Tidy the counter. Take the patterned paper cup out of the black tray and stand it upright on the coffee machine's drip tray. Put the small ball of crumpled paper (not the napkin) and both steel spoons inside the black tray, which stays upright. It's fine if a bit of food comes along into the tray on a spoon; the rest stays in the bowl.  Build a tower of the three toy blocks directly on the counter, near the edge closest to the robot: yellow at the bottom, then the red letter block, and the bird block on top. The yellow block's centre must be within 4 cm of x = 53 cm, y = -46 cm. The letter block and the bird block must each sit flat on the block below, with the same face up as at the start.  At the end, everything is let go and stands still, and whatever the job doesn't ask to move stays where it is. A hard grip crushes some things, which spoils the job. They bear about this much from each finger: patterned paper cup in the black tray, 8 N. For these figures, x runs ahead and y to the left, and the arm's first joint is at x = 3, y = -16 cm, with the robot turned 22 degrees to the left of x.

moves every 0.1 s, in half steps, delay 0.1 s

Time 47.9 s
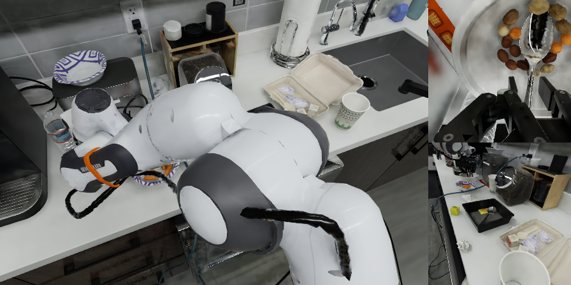C553 R405681367462591515502517402032e514572296

R505498495
R505498495
R505498495
R505498495
R505498495
R505498495
R505498495
R505498495
R505498495
R504498498
R504498500
hold
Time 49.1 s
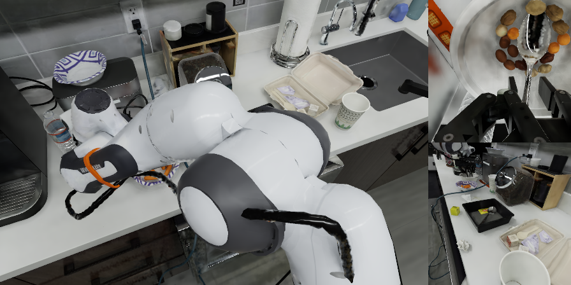C553 R405680366462591515502517402032e515572295

hold
hold
hold
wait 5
R498500498500500500467
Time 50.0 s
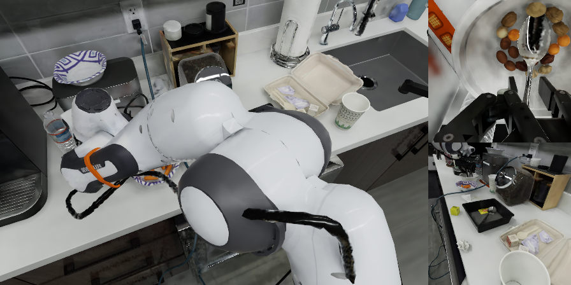C553 R405680367463591515502517402032e515572295

R498500498500500500467
R498500498500500500470
R498500498500500500479
R498500498500500500488
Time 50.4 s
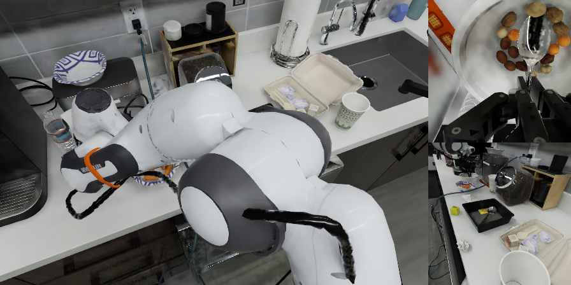C553 R405680367463591515502517402009e515572295

R498500498500500500493
R498500498500500500493
R498500498500500500493
hold
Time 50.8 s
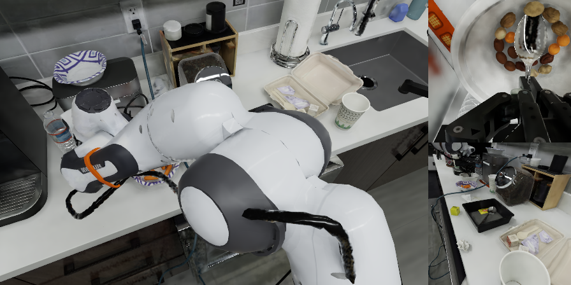C553 R405680366463591515502517402007e515572295

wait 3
R506484501
R510468501
R514442498
R519422494
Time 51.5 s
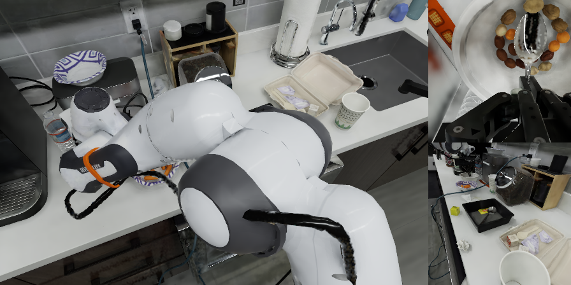C553 R405677367462591516502518402007e516570294

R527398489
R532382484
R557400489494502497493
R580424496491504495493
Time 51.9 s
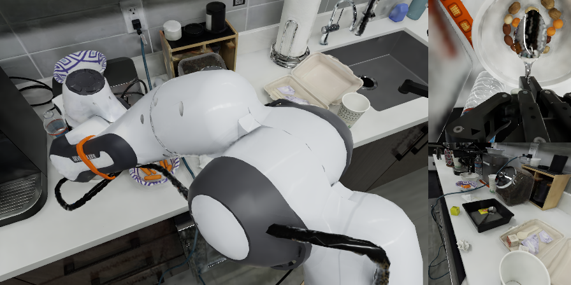C553 R407664367463591517500519402007e519565290

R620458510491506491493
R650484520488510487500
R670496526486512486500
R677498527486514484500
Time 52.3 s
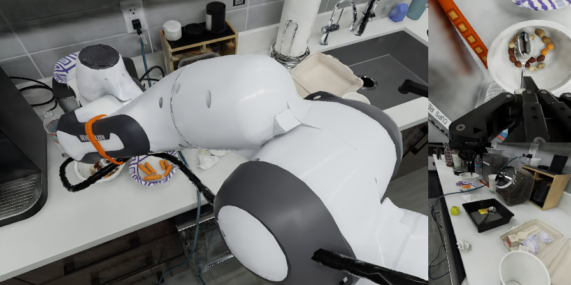C553 R424657370469594515495515401000e526558285

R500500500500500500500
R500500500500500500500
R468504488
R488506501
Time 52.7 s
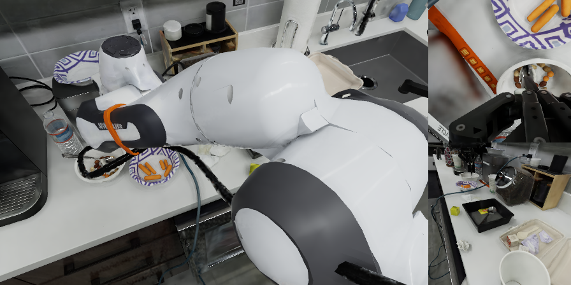C553 R435657372474595514492512401000e529555282

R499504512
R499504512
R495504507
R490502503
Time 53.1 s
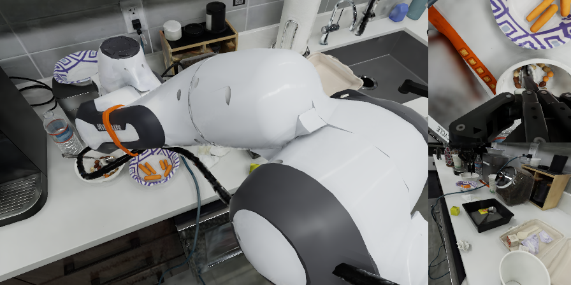C553 R435657372474596514491513401000e529555282

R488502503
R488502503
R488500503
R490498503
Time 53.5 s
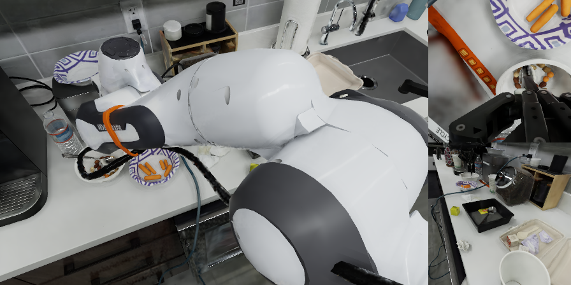C553 R435658372474595514491512401000e529555282

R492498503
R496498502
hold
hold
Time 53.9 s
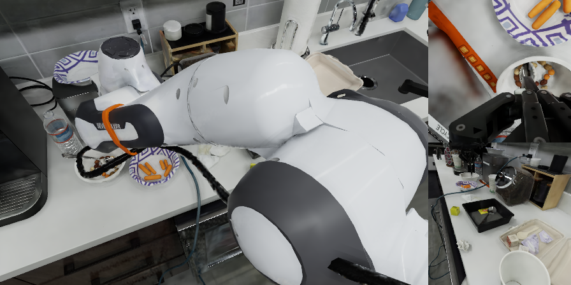C553 R434657373473595514492512401000e528556283

hold
hold
R483504496500496502540
R465508492502490504540
R428516487505482509538
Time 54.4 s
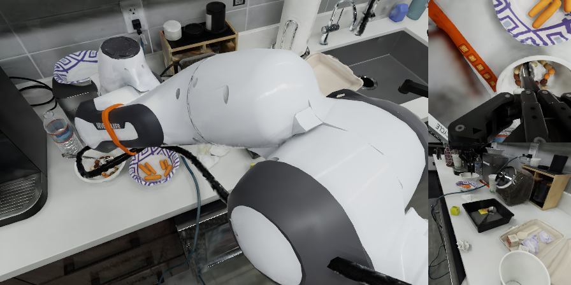C553 R433658372472595514493513401011e528556284

R399522482506474513529
R393526483506474513520
R398526488504474514512
R425520497503482512500
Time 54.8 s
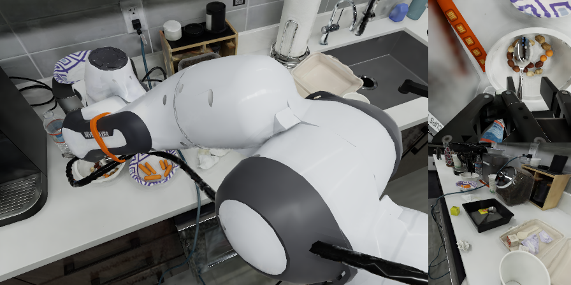C553 R418661369464593513505516401040e525560287

R446514502503486508500
R470506506502492504500
R484500504
R492498503
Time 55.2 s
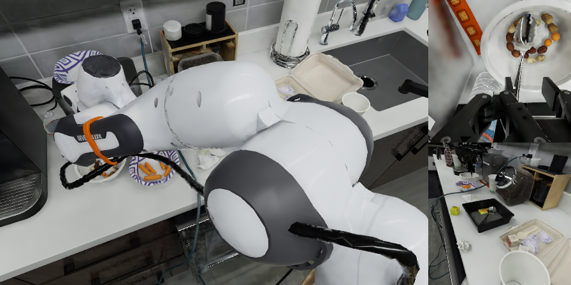C553 R412663369461591511510517402040e522563290

R496496502
hold
hold
hold
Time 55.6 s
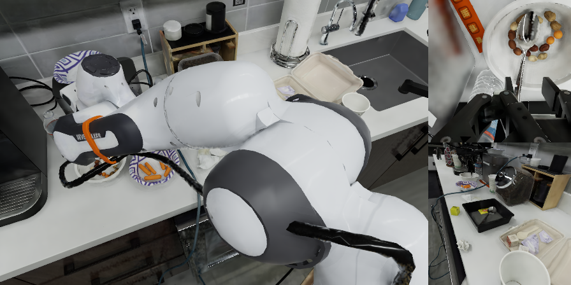C553 R411662369460591512510517402040e522564291

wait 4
R496516500500502500493
R490532501500504500493
R482552504500506500495
R475566507502508500500
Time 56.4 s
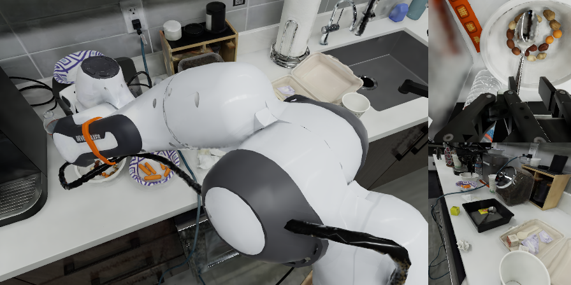C553 R411664368460591511511516402033e521565291

R475566511502510498500
R477558513502508498500
R480548515502508500500
R482540518504508500500
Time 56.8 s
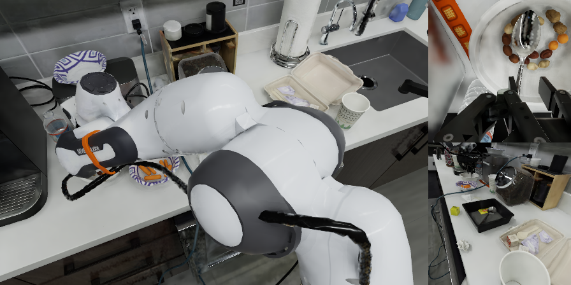C553 R407675368461591511509516402033e517570294

R484534520504506500500
R486532518502506500500
R490520515502506500500
R496510515502506500500
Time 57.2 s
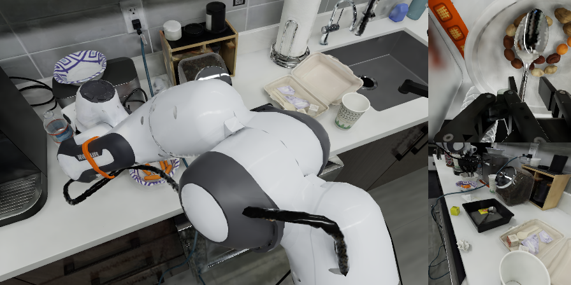C553 R404680369461591511509516402033e515573296

R499502512504506500500
R501498510504506500500
R503498508504506500500
R503498508502506500500
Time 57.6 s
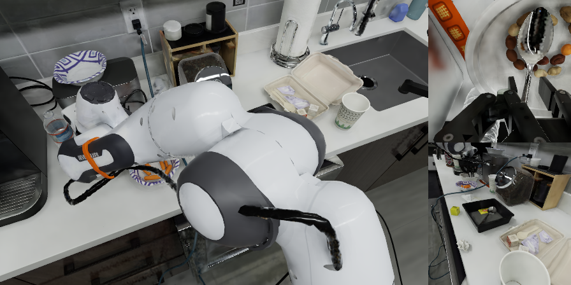C553 R404680370460591512508517402033e514574297

R503500506
R504500503
hold
hold
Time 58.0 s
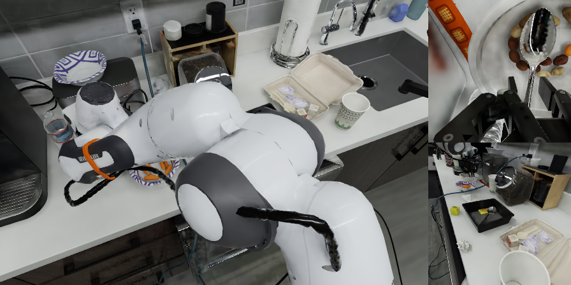C553 R404680370461591513506517402033e514574297

hold
hold
R502498498500500500467
R502498498500500500467
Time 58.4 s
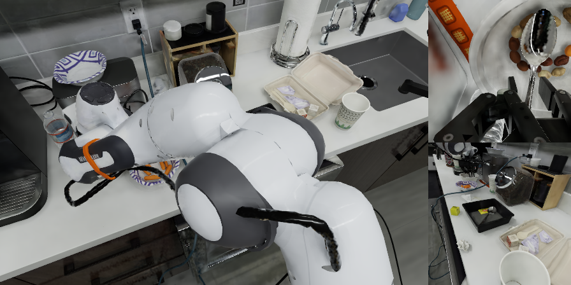C553 R404680371461591513506517402030e514574297

R502498498500500498470
R502498498500500498479
R502498498500500498488
R502498500500500500493
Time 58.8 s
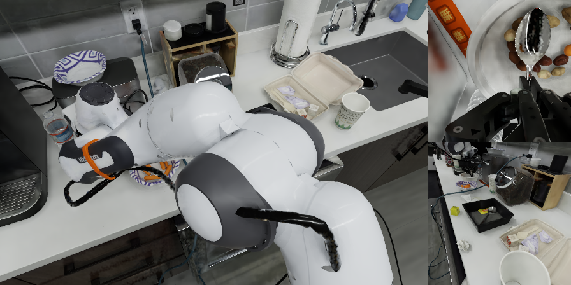C553 R404680371461591513506517402007e514574297

R502498500500500500493
R504498500500500500493
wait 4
R506482497
R510466497
R515442494
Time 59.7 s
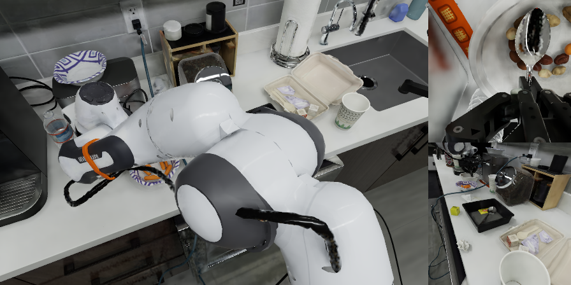C553 R404679371461591514506518402007e514574296

R521426489
R528404481
R533388474494500497493
R556404477491502495493
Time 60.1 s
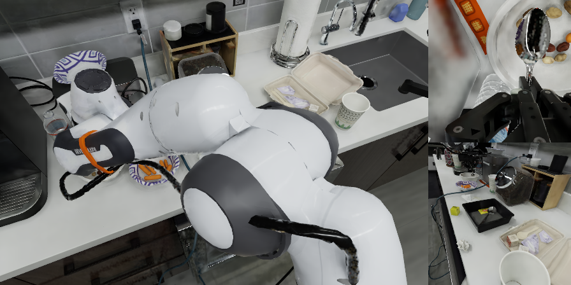C553 R406668372461591517506520402007e517569293

R578426482489506493493
R618462496487510490493
R648488504484514486493
R669500512482516484493
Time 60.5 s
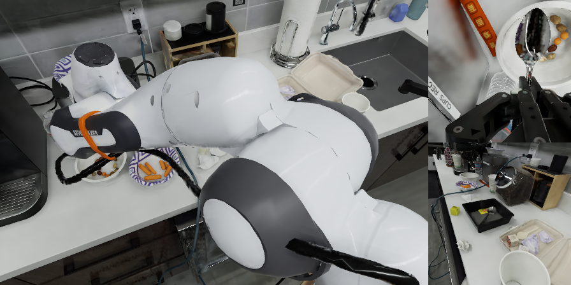C553 R417657374466592516501518402007e523561287

R677502513482516484493
R677500513484516486493
R673498511484514486493
R669498512484514486493
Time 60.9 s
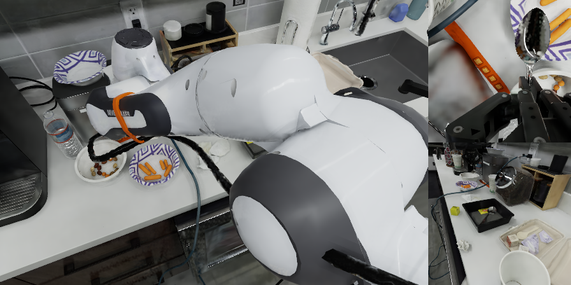C553 R444657380476596514491512401007e530556284

R665498512484512488493
R661502517485512490493
R659504519487510492493
R656508521487510492493
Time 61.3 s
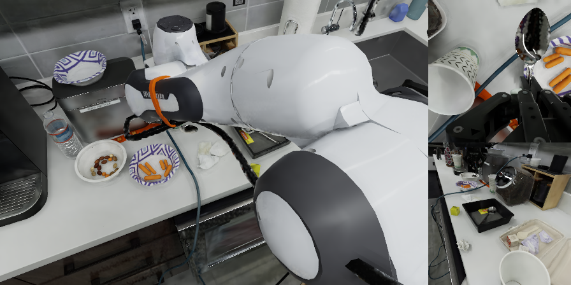C553 R475657386487599510481508402007e536553281

R654510524487508493493
R650512526487508493493
R651514530487506493493
R649516534489506495493
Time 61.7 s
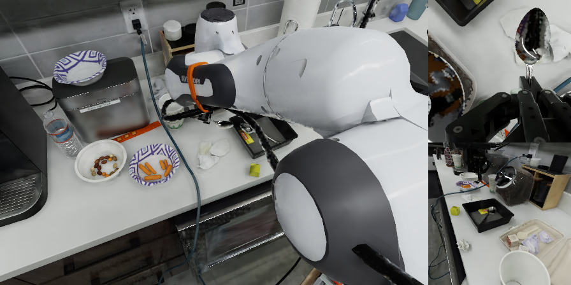C553 R501659392493600507474505404007e541552281

R648516541489504495493
R643518547489504495493
R637520552489502495493
R613532551489500495493
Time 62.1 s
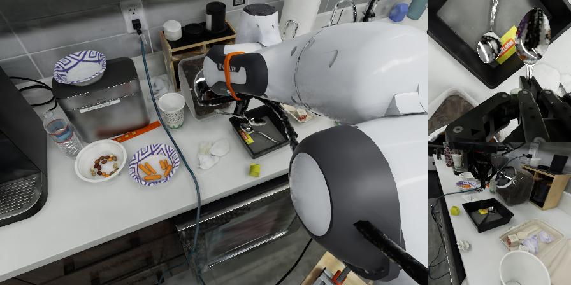C553 R523660396497600504468503405007e545553282

R592544547491498495493
R555564540492496497493
R528580531494496499493
R507586525494494501493
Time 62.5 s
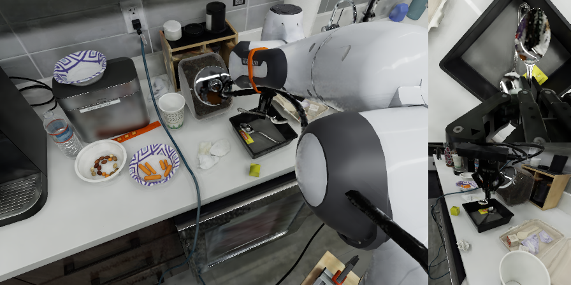C553 R540666400500600501465501406007e548556288

R495588525498492502493
R491580525500492502493
R491572523500492502493
R492562521500492502493
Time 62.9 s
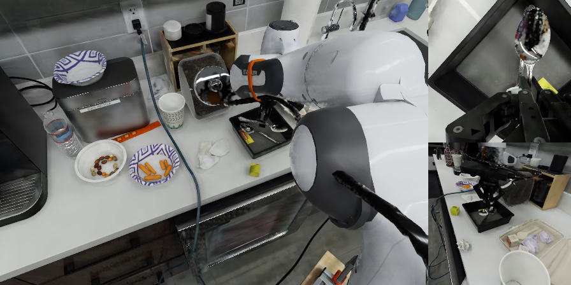C553 R540676400500600499465500406007e548559293

R492554519502494502493
R492538519502494502493
R492526517502494502493
R492518515502494502493
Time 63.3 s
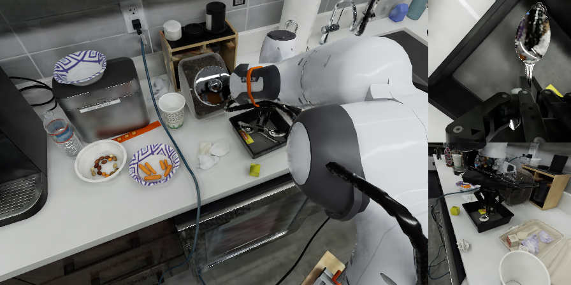C553 R541682401500600499465499406007e548562295

R492514515502492502493
R492514515500492502493
R492514513500492500493
R492514513
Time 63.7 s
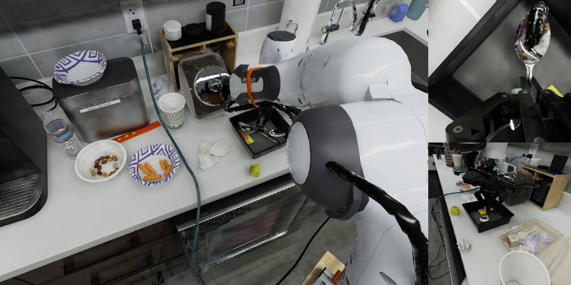C553 R540682401500600499466500406007e548562296

R492510513
R495506511
R497502506
hold
